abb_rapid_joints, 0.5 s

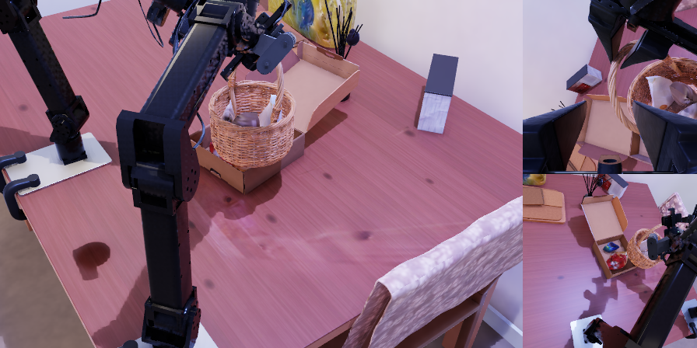R joints 42 96 108 -48 5 125, 352 2 337, 66 49 -57, 70 -12 70, 15. L joints -43 77 92 -47 -10 -137, 301 67 371, 75 -42 -51, -65 -36 -66, 51. Camera -141 -849 854, 37 67 -64, 87 -49 0
T_ROB_R: MoveAbsJ [42.3,95.8,107.7,-47.6,5.1,124.9], vmax, fine, tool0;
T_ROB_R: g_MoveTo 14.8;
T_ROB_L: MoveAbsJ [-43.0,77.0,92.3,-46.9,-10.2,-137.1], vmax, fine, tool0;
T_ROB_L: g_MoveTo 51.4;

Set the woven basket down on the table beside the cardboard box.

T_ROB_R: MoveAbsJ [42.3,95.7,108.0,-46.5,8.0,124.8], vmax, fine, tool0;
T_ROB_R: g_MoveTo 0.0;
T_ROB_L: MoveAbsJ [-43.0,80.1,92.7,-43.3,-10.9,-140.1], vmax, fine, tool0;
T_ROB_L: g_MoveTo 50.1;
